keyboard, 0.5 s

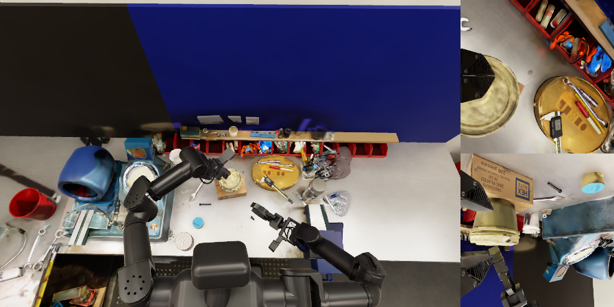R 110 1203 302, -79 17 58, -14 -99 10, 60. L -21 1186 482, 33 90 27, 63 0 -78, 0. Camera 1402, 0 89 45, 100 1 0

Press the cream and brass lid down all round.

L> d8 r15 s4
